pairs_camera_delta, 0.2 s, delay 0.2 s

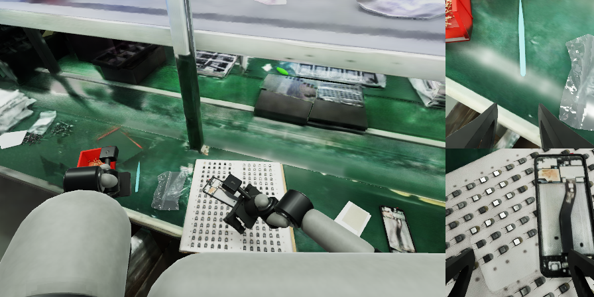R 36 188 682, -52 30 80, 55 -61 58, 89. L -313 118 689, -7 19 98, 99 -11 9, 38. Base. Camera 683, -1 -69 -72

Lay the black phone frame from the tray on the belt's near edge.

R: rotation rx=+0.0 ry=+0.1 rz=+0.0 | L: position x=+0 y=+0 z=+0 rotation rx=+0.0 ry=+0.1 rz=+0.0 grip=-1 | base forward=+20 left=-2 turn_left=+0.2
